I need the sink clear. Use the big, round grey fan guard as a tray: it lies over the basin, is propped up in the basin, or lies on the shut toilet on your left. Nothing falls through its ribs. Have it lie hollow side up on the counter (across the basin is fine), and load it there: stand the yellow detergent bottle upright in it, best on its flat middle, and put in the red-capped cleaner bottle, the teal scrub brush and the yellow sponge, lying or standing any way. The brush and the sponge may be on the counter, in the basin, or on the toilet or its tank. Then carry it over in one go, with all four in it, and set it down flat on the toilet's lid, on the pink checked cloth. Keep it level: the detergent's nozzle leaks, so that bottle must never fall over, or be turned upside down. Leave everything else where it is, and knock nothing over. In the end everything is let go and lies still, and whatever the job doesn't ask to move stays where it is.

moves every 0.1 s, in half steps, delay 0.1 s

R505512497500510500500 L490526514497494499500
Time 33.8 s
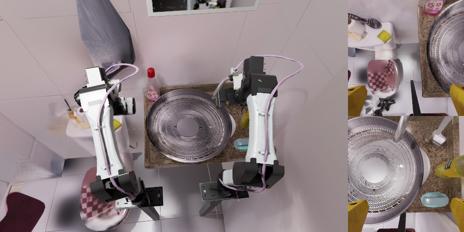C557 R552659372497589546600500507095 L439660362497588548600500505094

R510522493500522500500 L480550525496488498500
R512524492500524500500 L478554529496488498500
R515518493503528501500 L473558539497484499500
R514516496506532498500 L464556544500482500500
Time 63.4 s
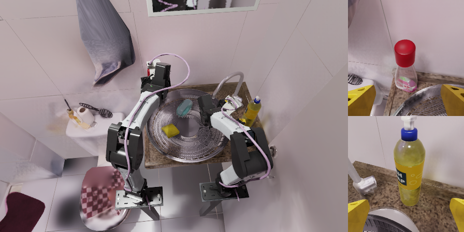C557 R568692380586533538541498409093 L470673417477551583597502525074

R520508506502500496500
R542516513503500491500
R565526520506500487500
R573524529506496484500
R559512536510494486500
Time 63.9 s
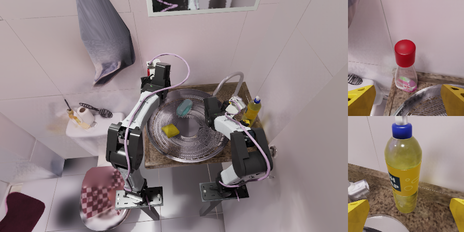C557 R576696380588530536539496408093 L470673417477551583597502525074

R558504546511490491500
R561500551510490493500
R564500547509492496500
R559504543508492497500
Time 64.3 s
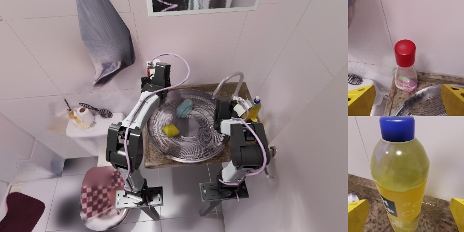C557 R587700385590526536538496408093 L470673417477551583597502525074

R531496533508490497494
R512488526508490497494
R500480519509492496487
R499484513508494497487
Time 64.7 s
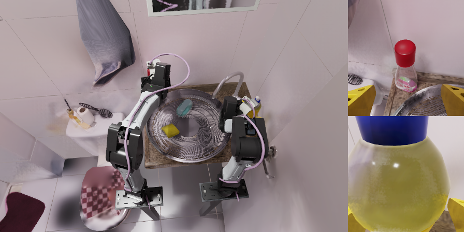C557 R593702388589525538540496408085 L470673417477551583597502525074

R498488511506496498487
R498490508504496500487
R499492506504498500487
R500494504504498500487
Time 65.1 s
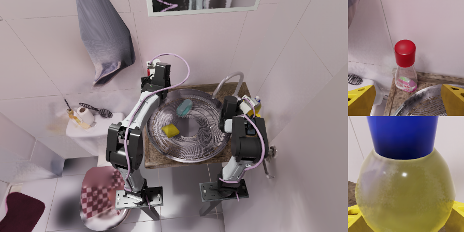C557 R593700389589524540541497409065 L470673417477551583597502525074

R501494502503500501487
R502496499502500499487
R502496499502502499487
R502496499503502501487
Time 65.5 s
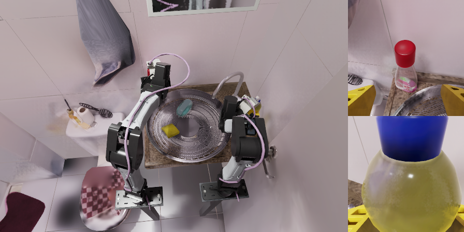C557 R593700390588524541543497410055 L470673417477550583597502525074

R502496499504502500487
R502496499502502499494
R502496499502502499494
R496478498502502499494
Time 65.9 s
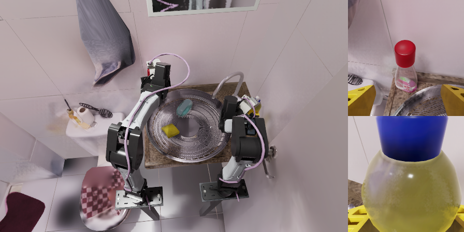C557 R593700390588524541543497410053 L470673417477550583597502525074

R492458495502502499504
R487434494
R486408493
R484394498511502498500
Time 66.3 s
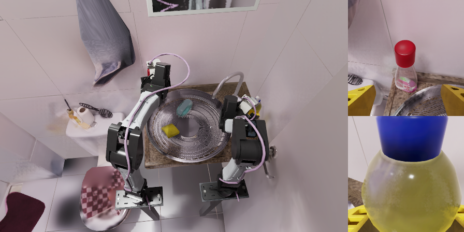C557 R592699389588527540543493410054 L470673417477550583597502525074

R486392500515504497500
R492420495512506497500
R497448495509508496500
R500462493509508496500
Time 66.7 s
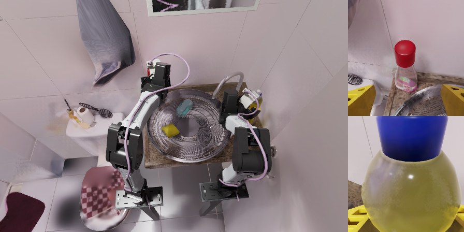C557 R590690389587527542545495411054 L470673417477550583597502525074

R501460494511508495500
R502456496514508496500
R501454497514508496500
R502456499514506496500
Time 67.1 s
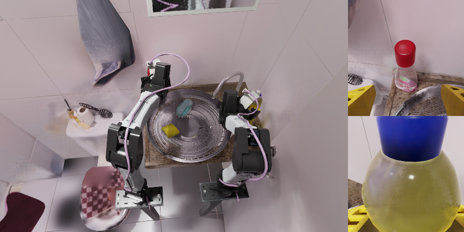C557 R590690389587528541544493411054 L470673417477551583597502525074

R502462499512504497500
R502476499508502497500
R501490502
hold
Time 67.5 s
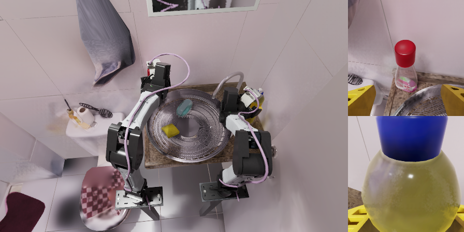C557 R590685388589524539541497409054 L470673417477551583597502525074

R499500506
R500500504
R500502504
R499502503
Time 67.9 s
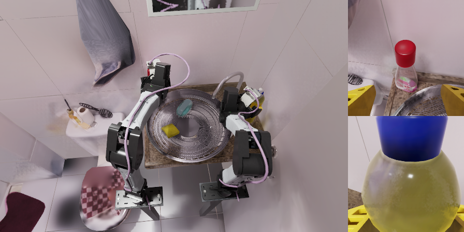C557 R590684388589523540541498409054 L470673417477551583597502525074

R499504503
R499504503
R499504503
R499504503
R498504501
R485486503500494500500 L494508523500496500500
R469466503500488500500 L484516546500492500500
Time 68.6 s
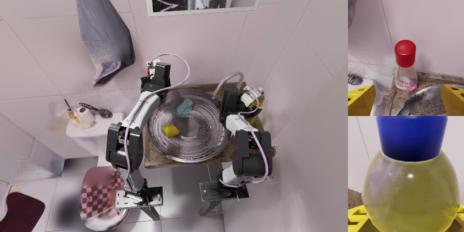C557 R590684388589523540541498409054 L470673417477550583597502526074

R443454501499480503500 L479530563498490501500
R425446498501474502500 L479548566496492500500
R419450495499472503500 L482550564497494499500
R416476495494470502500 L486538556
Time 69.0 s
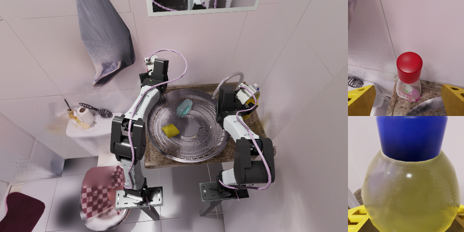C557 R581676389584522550551500414054 L466676425472551581595503530074

R415496493491472501500 L490528551
R412506493491472501500 L495524548
R438510492491480501500 L502520537
R443520489493482500500 L507518526502506499494
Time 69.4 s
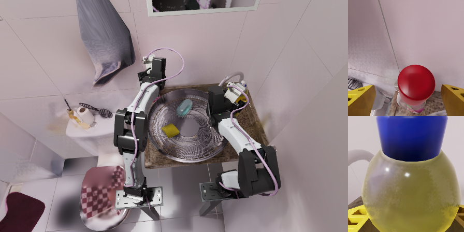C557 R565673390574522563565500424054 L463680432470551580594503534074

R439526487494482499500 L513514516502508499494
R424534485496478500500 L511512514502508499487
R441532483496484500500 L512512511501506497487
R450536485497488499500 L511514510499506498487
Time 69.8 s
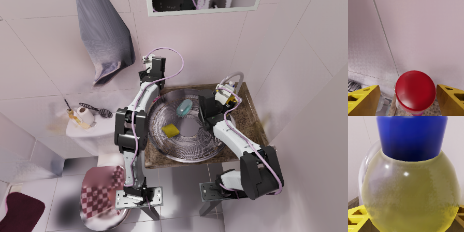C557 R553674390565523573575499434054 L463680433470550581594503533060

R447540484497490499500 L508514509499504498487
R434550486496486498500 L507512507499504498487
R449544488496488498500 L505506504500502500487
R453548490496490498500 L501500502500500500487
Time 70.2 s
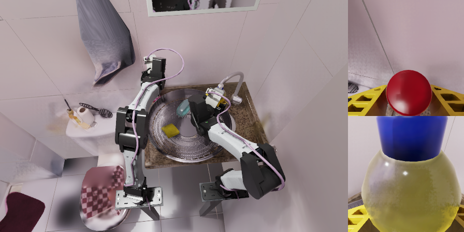C557 R541677389556524579582500442054 L464683435472551581595502531041

R450550489498488497500 L500498500500500500487
R432554491498484497500 L500498500500500500487
R447548491498488497500 L500498500500500500494
R451544494499488498500 L500498500500500500494
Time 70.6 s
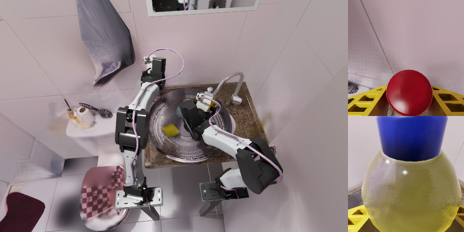C557 R530683389547524585587499451054 L464683435472551581595502531039

R448540493499486498500 L500498500500500500494
R431546492499480498500 L500498500500500500504
R448542493498486497500
R451546494496484498500
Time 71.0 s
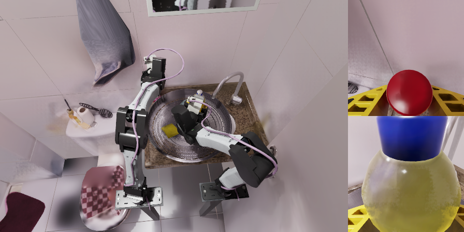C557 R520686389538524589592500460054 L464683435473551581595502531039

R446550494495482496500
R457544492495484496500
R470550493495488496500 L500482500
R491550494495494496500 L500466500
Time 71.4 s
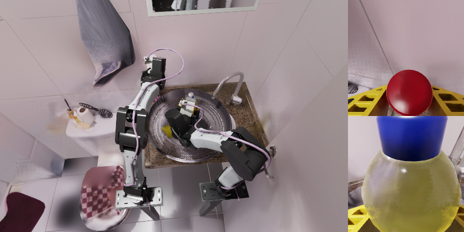C557 R511690389531524592595501468054 L464683435473551581595502531039

R501552494495498496500 L500444500
R502554492495498496500 L499428498
R503552491495498496500 L498432497
R503550491495498496500 L498440497
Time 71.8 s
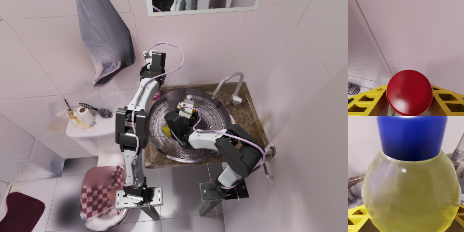C557 R510694389530524592595500469054 L465675435473551581595502530039

R503540491 L498466497
R505532492 L498486497
R503526491 L498500497
R503526491495498496500 L498504497
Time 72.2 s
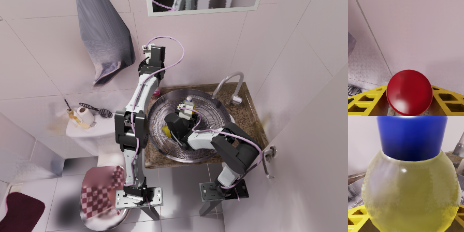C557 R510697389530523592595501469054 L465668435473551582595502530039

R505528490494498494535
R505530490494498494535 L499496498
R507532488493498493520 L499494498
R510540486487498487500 L499494498
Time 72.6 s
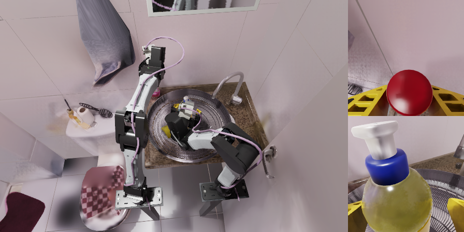C557 R509695390529521593595506469087 L465669435473552581595502530039

R510538489487498487500 L499494498
R506528494488498489500 L499494498
R495508470492498491500 L499496498
R486488445494498494500 L499496498
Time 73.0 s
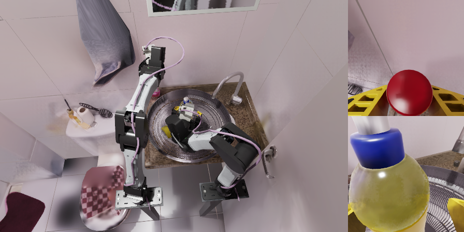C557 R510699388530523593595501469087 L465669435473552581595502530039

R487478447 L499496498
R495460441 L499496498
R502456437499508503500 L499496498
R494452428499508503500 L499496498
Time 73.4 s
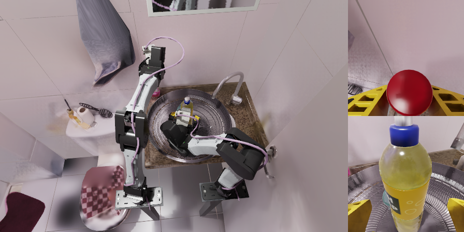C557 R506697379526525593596497474087 L465669435473552581595502530039

R521440437489504505500 L497496499
R555440448478502502500 L499496498
R566454462476502499500 L499496498
R570464472467496500500 L499496498
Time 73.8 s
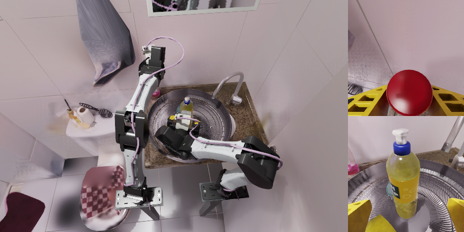C557 R507688370524530592597498475087 L465669435473552581595502530039

R574476478458492498500 L499496498
R565480482461490499500
R563472483463486502500
R563474488462482501500
